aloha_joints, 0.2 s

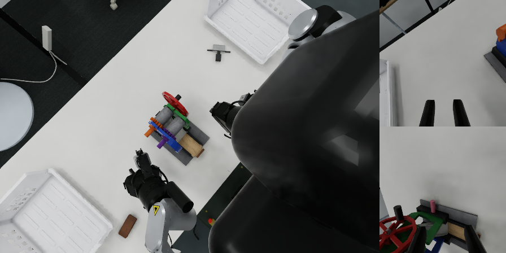R joints -52 -50 92 -133 3 89 107, 220 -125 141, 50 1 -87, -87 -2 -50, 53. L joints -6 46 -41 -125 -26 59 48, 305 210 153, 75 1 -66, -32 -87 -38, 25. Camera 170 86 932, 13 -14 -98, -75 -66 0
[-0.103, 0.809, -0.711, -2.179, -0.447, 1.024, 0.838, 0.27, -0.916, -0.873, 1.609, -2.318, 0.050, 1.548, 1.871, 0.58]

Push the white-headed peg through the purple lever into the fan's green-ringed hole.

[-0.105, 0.758, -0.632, -2.135, -0.332, 1.098, 0.615, 0.27, -0.916, -0.873, 1.609, -2.318, 0.050, 1.548, 1.871, 0.57]
